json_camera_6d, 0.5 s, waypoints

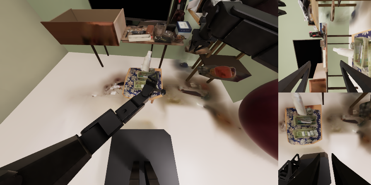R 308 -248 447, 3 23 97, 99 9 -5, 26. L 112 -106 550, 46 -76 45, 0 51 86, 69. Base. Camera 437, 0 -51 -86
{"right": {"position": [0.308, -0.248, 0.447], "rotation": [0.096, -0.969, 0.227, 0.995, 0.086, -0.053], "gripper": 0.026}, "left": {"position": [0.112, -0.106, 0.550], "rotation": [0.888, 0.398, -0.233, -0.001, 0.508, 0.862], "gripper": 0.069}, "base": [0.000, 0.000, 0.000]}

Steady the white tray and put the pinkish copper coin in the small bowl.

{"right": {"position": [0.308, -0.248, 0.447], "rotation": [0.094, -0.969, 0.227, 0.995, 0.084, -0.052], "gripper": 0.026}, "left": {"position": [0.112, -0.105, 0.550], "rotation": [0.888, 0.396, -0.231, -0.002, 0.508, 0.861], "gripper": 0.069}, "base": [0.024, 0.005, 0.013]}
